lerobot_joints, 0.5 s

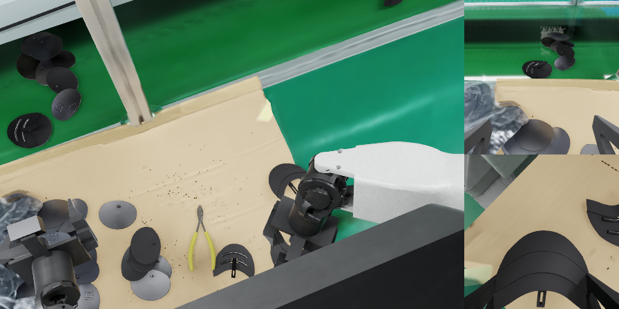R joints -19 -57 63 122 25 -11 73, 257 -132 38, -25 25 -94, 72 70 -1, 70. L joints -32 3 2 -127 4 27 -1, 442 237 144, 93 0 -37, -1 -100 -1, 89. Camera 150 30 989, 31 -13 -94, -38 -92 0
{"right_j1.pos": -18.7, "right_j2.pos": -57.5, "right_j3.pos": 63.1, "right_j4.pos": 122.0, "right_j5.pos": 25.3, "right_j6.pos": -10.9, "right_j7.pos": 72.8, "right_grip.pos": 78, "left_j1.pos": -31.6, "left_j2.pos": 3.4, "left_j3.pos": 1.6, "left_j4.pos": -126.6, "left_j5.pos": 3.7, "left_j6.pos": 27.0, "left_j7.pos": -0.9, "left_grip.pos": 99}

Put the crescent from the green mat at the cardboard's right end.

{"right_j1.pos": -18.2, "right_j2.pos": -56.6, "right_j3.pos": 63.7, "right_j4.pos": 120.0, "right_j5.pos": 26.4, "right_j6.pos": -9.8, "right_j7.pos": 71.6, "right_grip.pos": 31, "left_j1.pos": -31.6, "left_j2.pos": 3.4, "left_j3.pos": 1.6, "left_j4.pos": -126.6, "left_j5.pos": 3.7, "left_j6.pos": 27.0, "left_j7.pos": -0.9, "left_grip.pos": 100}
